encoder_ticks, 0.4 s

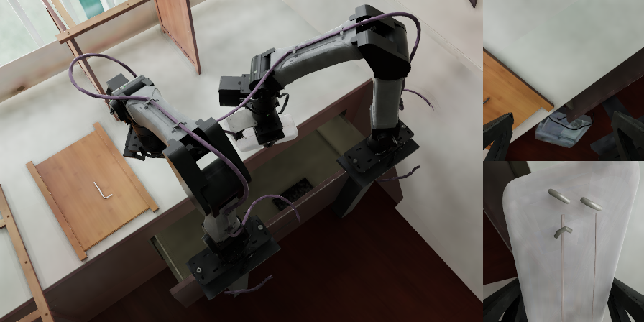R joints 50 105 69 -57 0 -22, 196 -4 71, -4 -4 -100, 95 -31 -3, 68. L joints 5 90 67 -69 0 45, 258 260 133, -4 -1 -100, -66 -75 3, 84. Camera -205 355 1013, 35 -25 -90, -58 -81 0
2620,3240,2832,1396,2045,1802,68,2101,3071,2807,1263,2052,2565,84

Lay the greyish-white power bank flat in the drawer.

2751,3291,2911,1377,2038,1919,57,2101,3070,2807,1263,2052,2565,85
